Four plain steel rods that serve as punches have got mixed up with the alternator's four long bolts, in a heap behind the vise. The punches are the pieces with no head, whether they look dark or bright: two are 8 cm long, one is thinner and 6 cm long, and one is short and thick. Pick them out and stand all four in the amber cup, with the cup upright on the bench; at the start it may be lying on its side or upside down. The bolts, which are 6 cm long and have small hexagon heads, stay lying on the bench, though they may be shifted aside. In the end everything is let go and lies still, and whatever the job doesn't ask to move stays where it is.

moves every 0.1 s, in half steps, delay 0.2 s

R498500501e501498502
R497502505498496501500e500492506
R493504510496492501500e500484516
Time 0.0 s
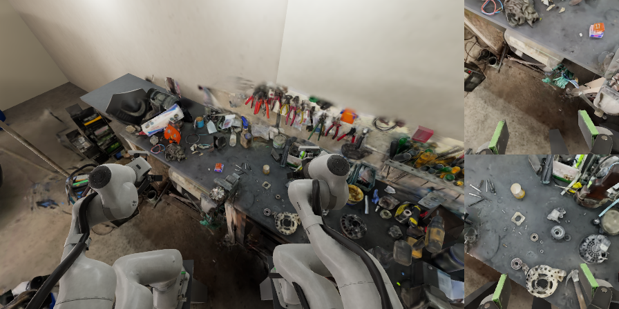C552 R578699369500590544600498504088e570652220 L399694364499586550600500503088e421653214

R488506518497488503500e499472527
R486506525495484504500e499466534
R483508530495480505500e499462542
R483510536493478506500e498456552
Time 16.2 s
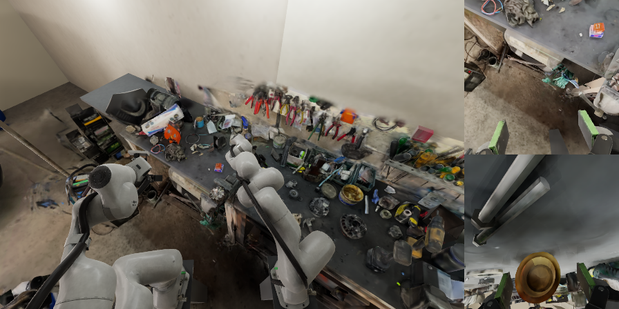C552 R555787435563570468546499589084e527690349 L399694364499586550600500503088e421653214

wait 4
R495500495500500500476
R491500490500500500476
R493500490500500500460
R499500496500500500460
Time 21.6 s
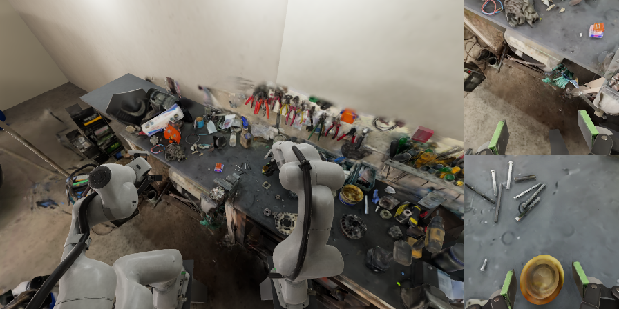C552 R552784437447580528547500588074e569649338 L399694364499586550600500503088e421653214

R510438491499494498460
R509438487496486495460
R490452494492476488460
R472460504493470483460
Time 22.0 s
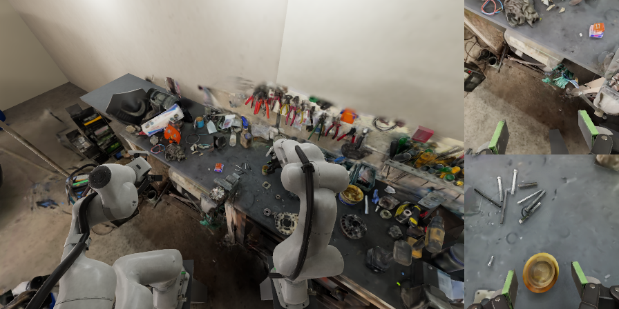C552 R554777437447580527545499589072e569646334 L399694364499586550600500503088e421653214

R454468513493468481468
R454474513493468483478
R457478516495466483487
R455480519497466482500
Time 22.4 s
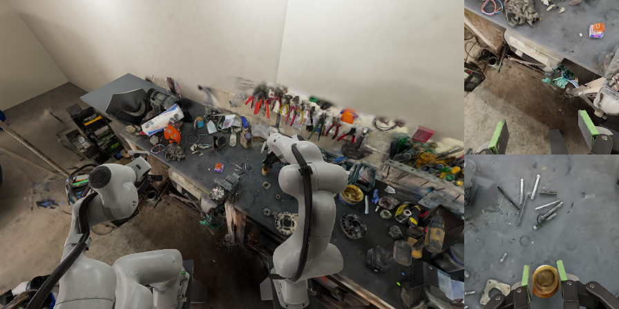C552 R547767437452587512522499597031e566644332 L399694364499586550600500503088e421653214

R451480518497468482500
R453478517499468482500
R455494517501468481500
R453508517501468481500
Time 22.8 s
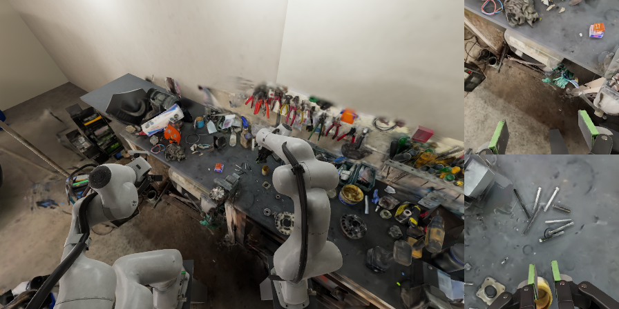C552 R537763441462593499497500600022e561647335 L399694364499586550600500503088e421653214

R453526517501468483500
R457530518503468482500
R463530516506468484500
R463530515506466484500
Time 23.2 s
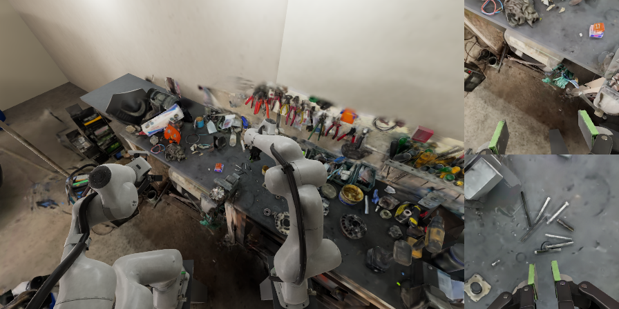C552 R527765444476597493472500596022e554652339 L399694364499586550600500503088e421653214

R464528514508466485500
R469528515508468485500
R470524512510468485500
R472522512510468485500
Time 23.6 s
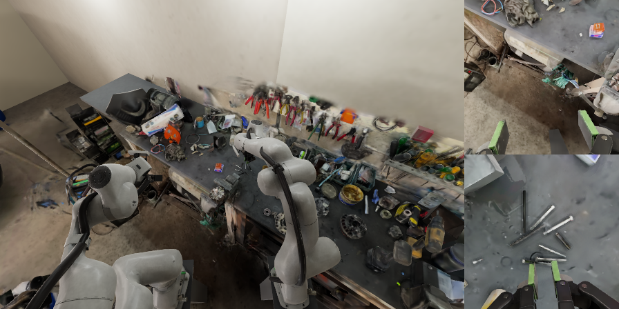C552 R519772446489599493449500586022e548658343 L399694364499586550600500503088e421653214

R474522511513468486500
R478522512513466488500
R490512507509480493500
R493512504507482494500
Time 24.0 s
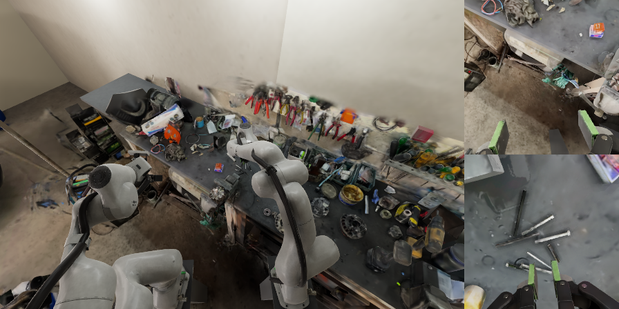C552 R513777449500600500429500571022e543661343 L399694364499586550600500503088e421653214

R493510506510476493500
R488514503509482493500
R494514502509484493500
R504510505509480493500
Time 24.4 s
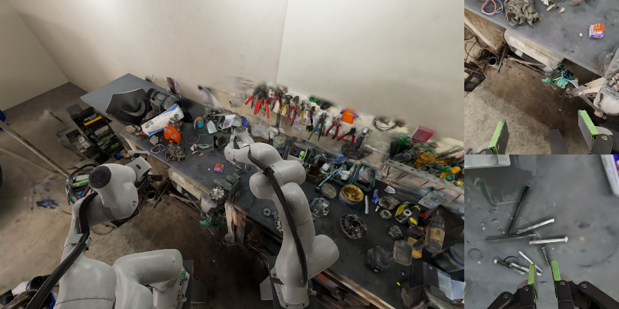C552 R511779450505600507419500559022e541662343 L399694364499586550600500503088e421653214

R501512504511478495500
R499514498510484497500
R500510500506490498500
R502506499
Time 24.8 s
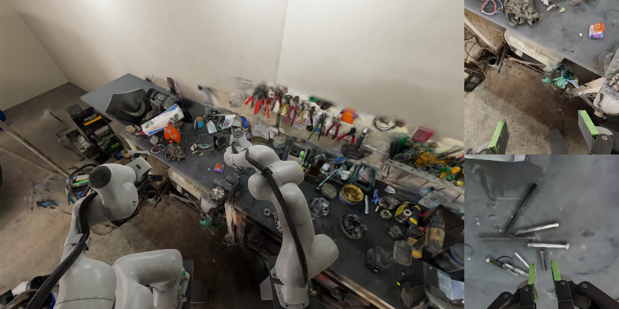C552 R511782451507599514412500547022e539662342 L399694364499586550600500503088e421653214

hold
hold
hold
hold
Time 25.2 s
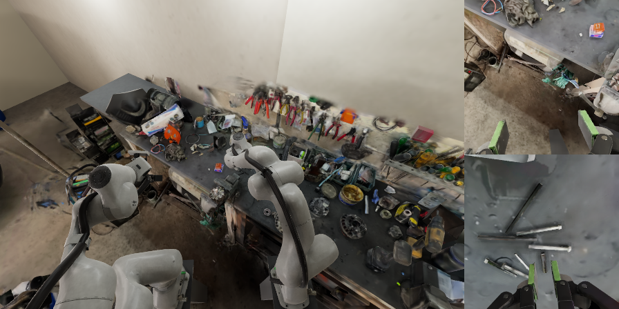C552 R511784450507599515410500544022e539662342 L399694364499586550600500503088e421653214

R501506502
R503512503
R503516503
R503514503
R501512504
R501512504
R501514504
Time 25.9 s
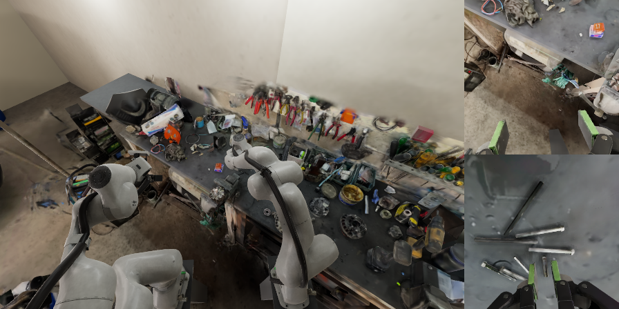C552 R511787451507599515410500544022e539664343 L399694364499586550600500503088e421653214

R501514502
R499512502
R499512502
R498510501
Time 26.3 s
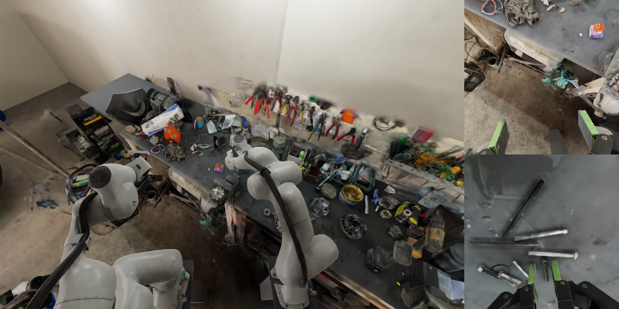C552 R512789452508598516410500544022e539665344 L399694364499586550600500503088e421653214

R498510501
R498512499
R500500500
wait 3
R498500499500500500478
R498500499500500500478
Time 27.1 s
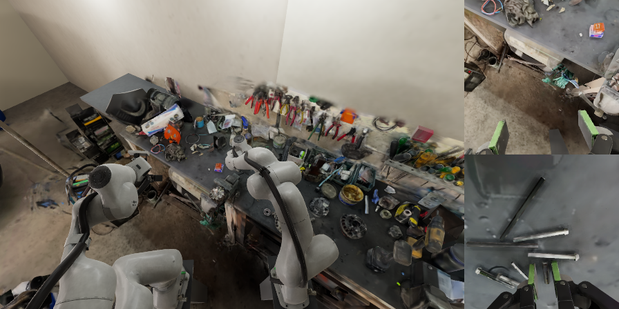C552 R512790452508598516410500544022e539666345 L399694364499586550600500503088e421653214

R500500500500500500480
R500500500500500500490
R502492499500500500492
R500482500500500500492
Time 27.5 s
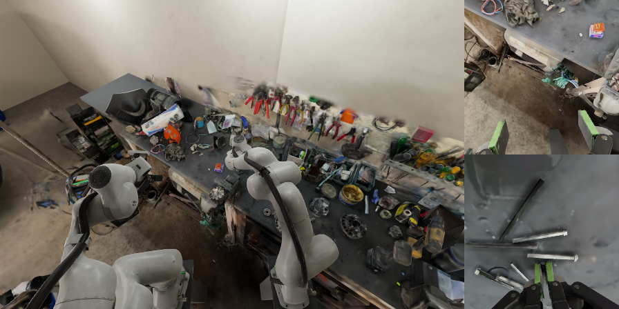C552 R512790452507598516410500544009e539666345 L399694364499586550600500503088e421653214

R500462500500500500492
R501450498
R501466496
R501490496
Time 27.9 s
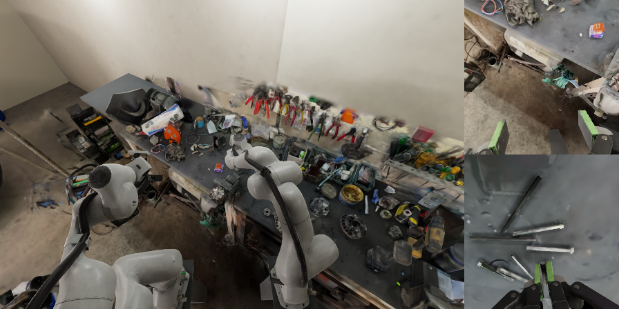C552 R512786452507598516410499544009e539664344 L399694364499586550600500503088e421653214

R502506499
hold
hold
hold
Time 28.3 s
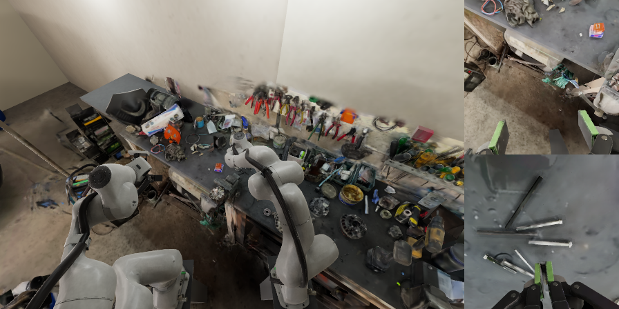C552 R512783452507598516410500544009e540662342 L399694364499586550600500503088e421653214

hold
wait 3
R507490496496516501492
R517482493491532505492
R519474493489538505492
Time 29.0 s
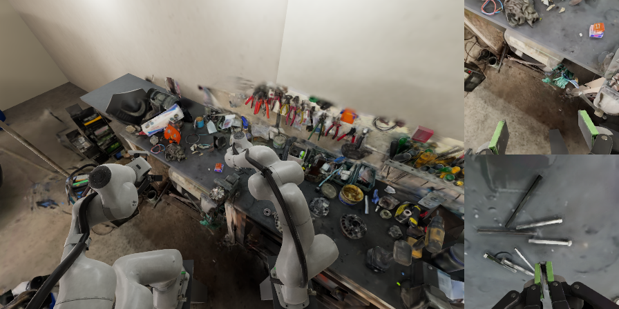C552 R512783452507598516410500544009e540662342 L399694364499586550600500503088e421653214

R517476495490536507492
R517480493492536508492
R519480493490536509492
R521478492491536511492
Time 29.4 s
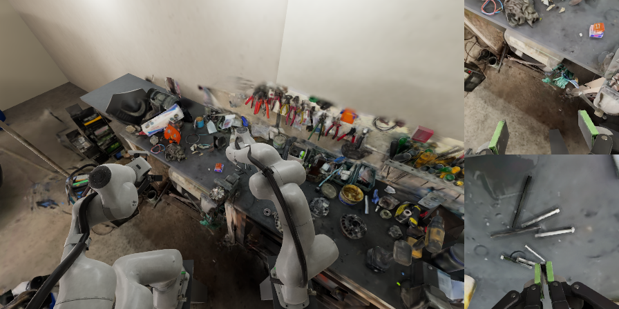C552 R516778450506600506427500568009e541661342 L399694364499586550600500503088e421653214

R517480493491536511492
R521482492491534513492
R520484490492534515492
R523486492494534516492
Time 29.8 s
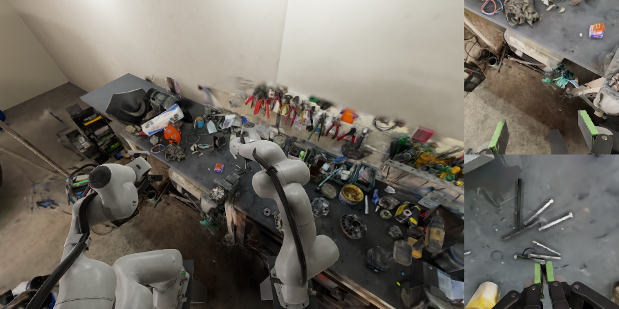C552 R520774448498600499448500585009e544659342 L399694364499586550600500503088e421653214

R524490489494534516492
R524494489493534519492
R525494491496534522492
R526496491496532522492
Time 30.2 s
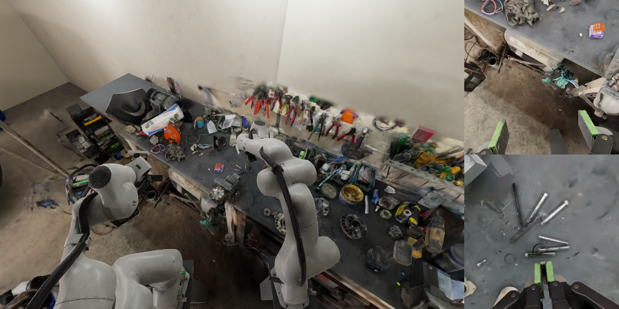C552 R525771447488599496468500595009e548656341 L399694364499586550600500503088e421653214

R524496489498532521492
R522496490500530523492
R525496491503530524492
R526496489503530524492
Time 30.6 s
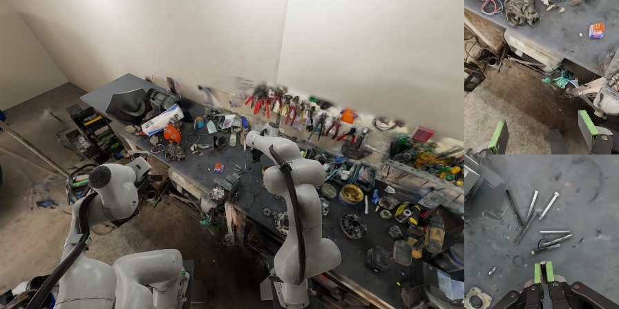C552 R531770445469595498495501600009e555652340 L399694364499586550600500503088e421653214

R525496491503530526492
R522496490505530526492
R525496491507530525492
R525496491509528525492
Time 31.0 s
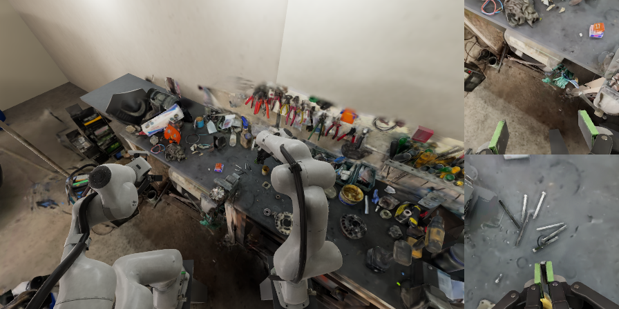C552 R536769443453588508518501598009e561648337 L399694364499586550600500503088e421653214

R525496491509528526492
R526496491511528526492
R526494491513528523492
R523496492515528523492
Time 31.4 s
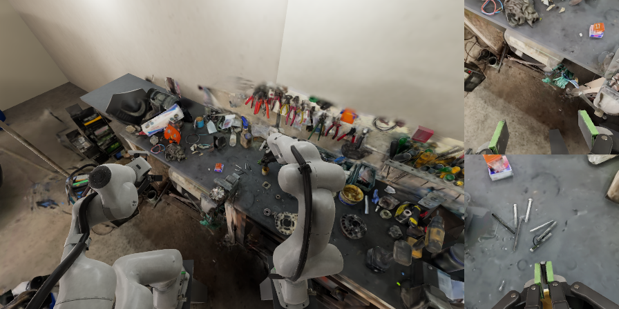C552 R542768441441577524539501592009e567645333 L399694364499586550600500503088e421653214

R519498493514524521492
R515500496510516514492
R512498497510514512492
R508496498510516512492
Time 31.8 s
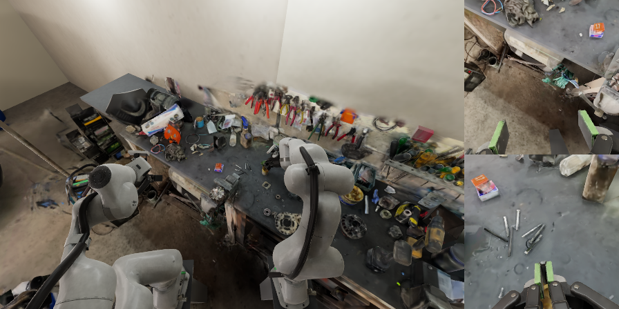C552 R547767439436564542555500583009e571643331 L399694364499586550600500503088e421653214

R512500492512518513492
R509500495507510509492
R508500498506508507492
R508500500507510509492
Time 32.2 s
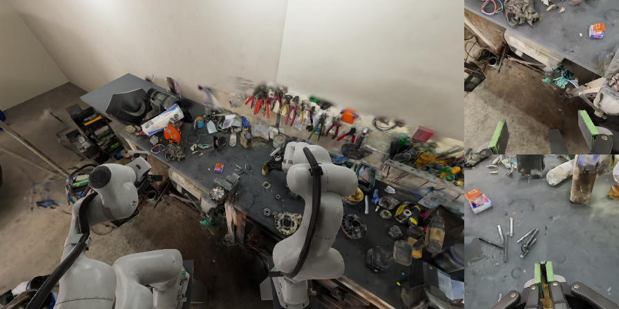C552 R549767439436556553564500577009e573642330 L399694364499586550600500503088e421653214

R510500497507510509492
R507502496
hold
R496500501
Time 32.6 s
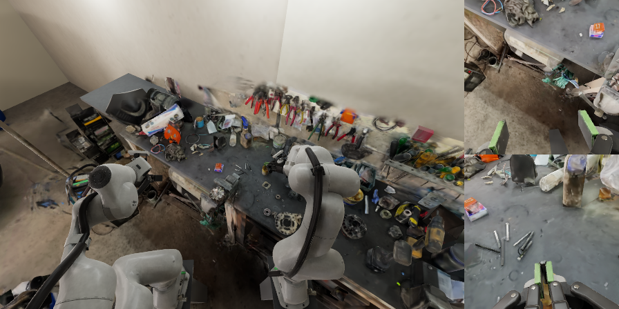C552 R551767438437550559569501573009e574642329 L399694364499586550600500503088e421653214

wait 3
R499510498
R501518498
R503522497
R504518499
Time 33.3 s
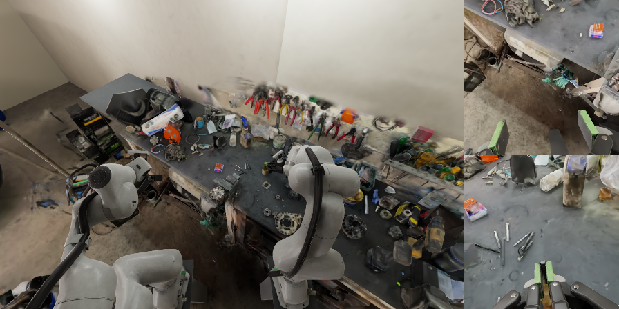C552 R551768438437550559569501573009e574643330 L399694364499586550600500503088e421653214

R504512499
R503514497
R504514499
R504512499
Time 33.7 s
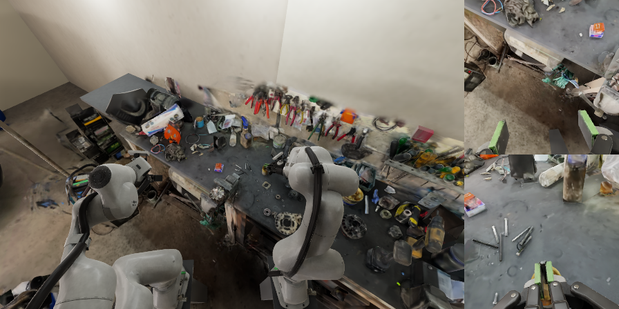C552 R552771437437551559569501573009e575644332 L399694364499586550600500503088e421653214

R502504501502500499514
R500500500502500499511
R498500501500500500511
hold
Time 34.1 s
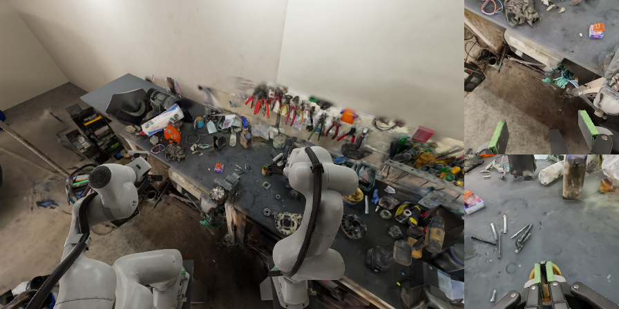C552 R552773437437550559569501573009e575645332 L399694364499586550600500503088e421653214

hold
hold
R505478496
R508454492
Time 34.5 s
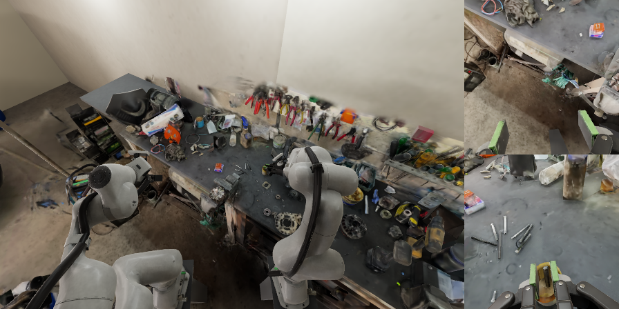C552 R552773437437550559569501573019e575644332 L399694364499586550600500503088e421653214

R475464486496498495500
R441494483491498490500
R445516488491498490500
R456518498488498487500
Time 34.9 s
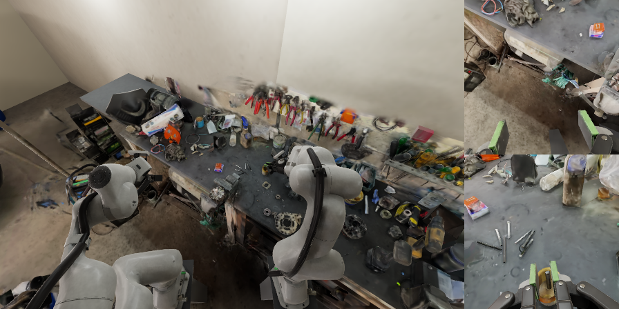C552 R552766436437551559569500573019e574641327 L399694364499586550600500503088e421653214

R460520499483498482500
R457518495486496485500
R452518499485496483500
R467522495482498480500
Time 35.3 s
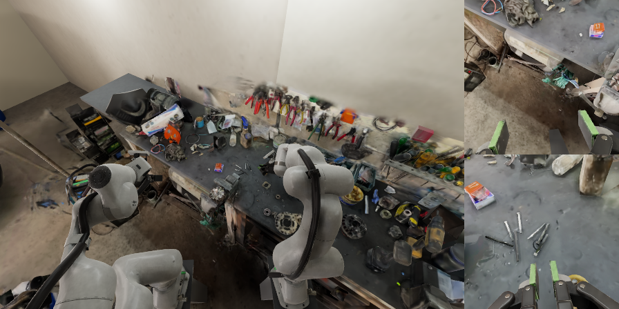C552 R539771434443564551567500575019e568641328 L399694364499586550600500503088e421653214

R451528495478496473500
R439522496478496473500
R475514499486498485500
R490516501486498487500
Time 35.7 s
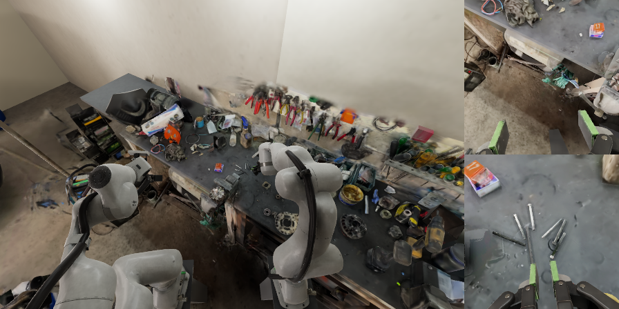C552 R531774433451576542565500576019e562642329 L399694364499586550600500503088e421653214

R487516499486496485500
R470514498487496483500
R479514500489498482500
R498516501487498485500
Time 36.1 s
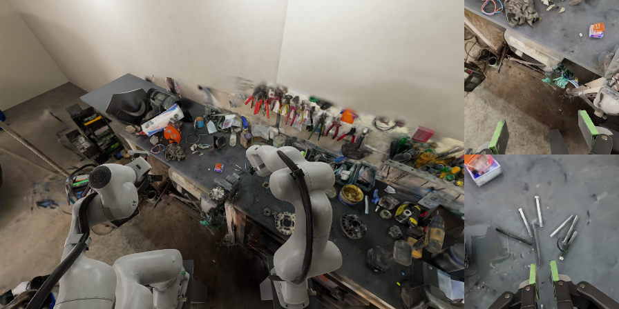C552 R525778432461587531563500578019e556644330 L399694364499586550600500503088e421653214

R499518502486498485500
R492514502490498488500
R496514501493500491500
R501514502
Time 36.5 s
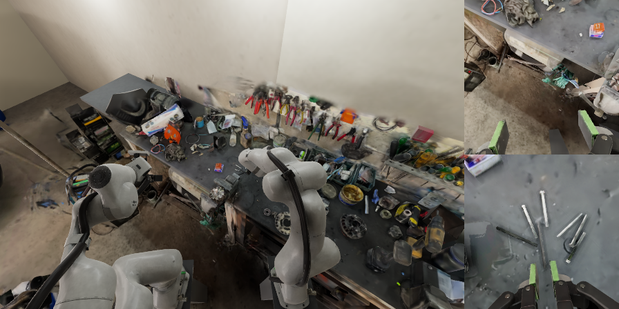C552 R522780432470592524562500579019e551646331 L399694364499586550600500503088e421653214

R501516504497498497500
R499510502
R498504501
hold
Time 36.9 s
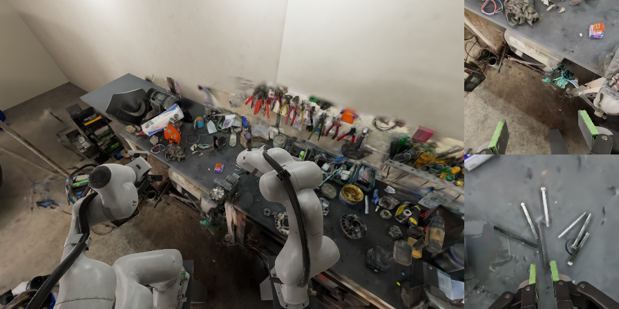C552 R522783432473594521561500579019e549647332 L399694364499586550600500503088e421653214

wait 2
R500506500
R501512502
R501518504
R500518506
R497514505
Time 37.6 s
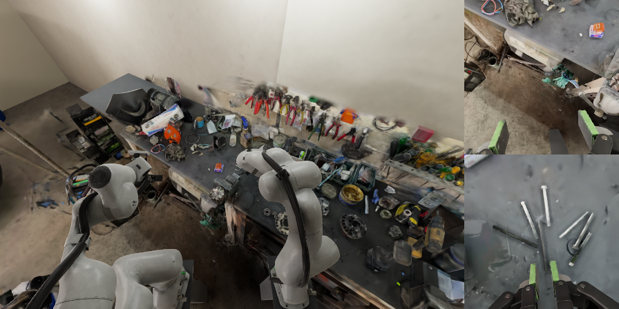C552 R522784432473594520561500579019e548648333 L399694364499586550600500503088e421653214

R495512504
R495514504
R495516505
R496516507
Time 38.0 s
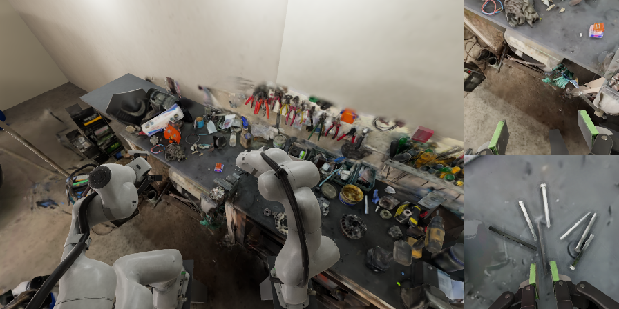C552 R522787432473594520561500579019e547650335 L399694364499586550600500503088e421653214

R495514505
R497512503
R499512502
R499512502
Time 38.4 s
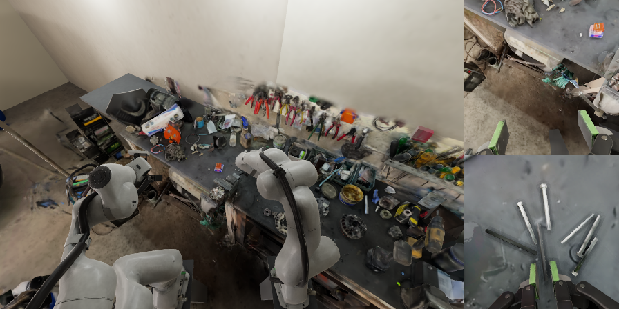C552 R521789433473594520561500579019e547651336 L399694364499586550600500503088e421653214

R500500500
R500500500
hold
hold
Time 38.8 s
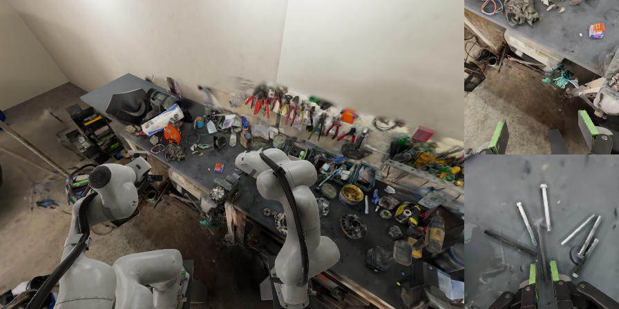C552 R521790433473594521561500579019e547652337 L399694364499586550600500503088e421653214

R500500500500500500481
R500500500500500500481
R500500500500500500483
R500500500500500500492
R500490500
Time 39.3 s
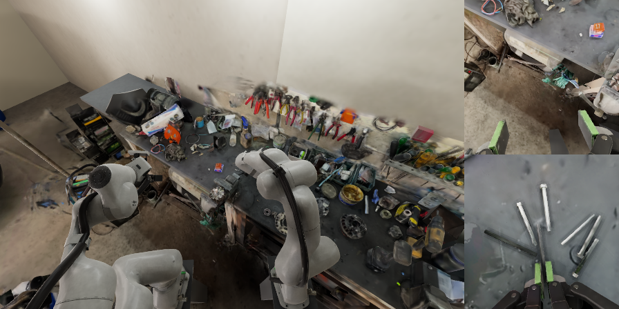C552 R521790433473594521561500579006e547652337 L399694364499586550600500503088e421653214

R500482500
R499464498
R501454498
R501468498
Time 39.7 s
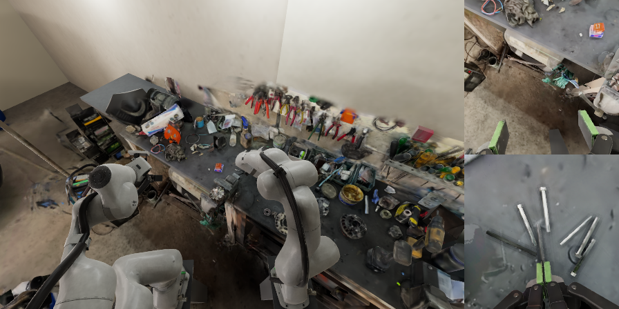C552 R521788434473594521561500579004e547651336 L399694364499586550600500503088e421653214

R501490498
R502508499
R501506502
hold
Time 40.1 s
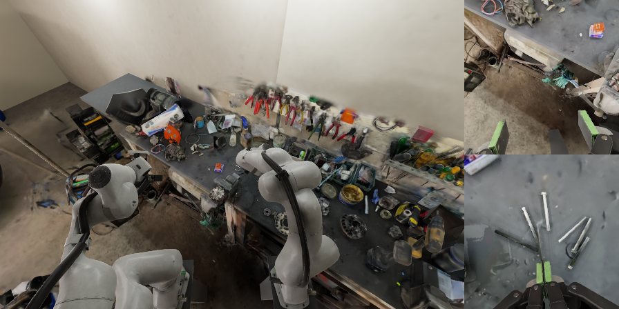C552 R521782433473594521561500579004e548648332 L399694364499586550600500503088e421653214

hold
hold
R512478499490498486497
R524456497480496474497
R534432497474496466497
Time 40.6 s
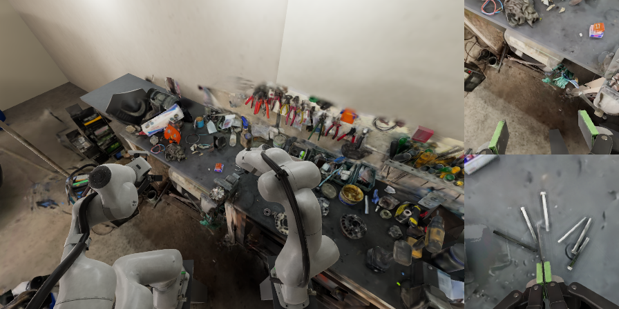C552 R521783433474595520561500580004e547648332 L399694364499586550600500503088e421653214

R538432496476496467497
R553446496476496465497
R551452496476494467497
R556468499478494467497
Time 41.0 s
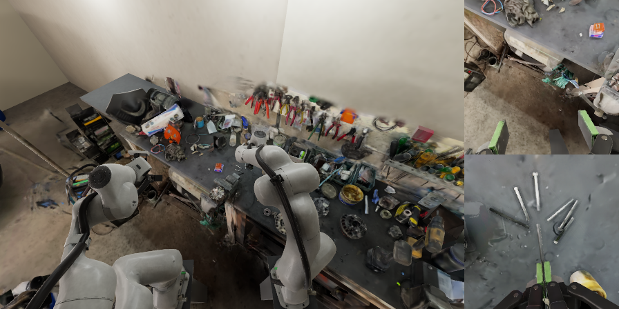C552 R528770432495600503558500582004e543646328 L399694364499586550600500503088e421653214

R558478500478496467497
R558488498478496465497
R552486500480494466497
R548486501480494466497
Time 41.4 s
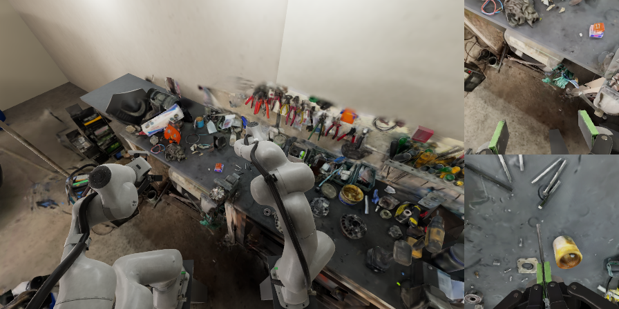C552 R540764431520597487554500584004e540649331 L399694364499586550600500503088e421653214

R545486498480496466497
R525492501488498480497
R519494503488498480497
R526490497485496477497
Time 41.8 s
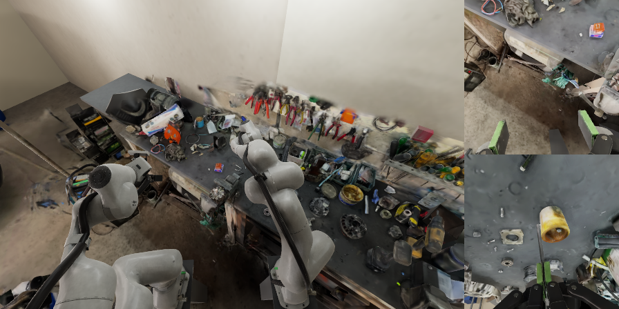C552 R550761431540588476551500586004e536657336 L399694364499586550600500503088e421653214

R521492502488496478497
R513500503491496482497
R520492498489498482497
R516496500488498480497
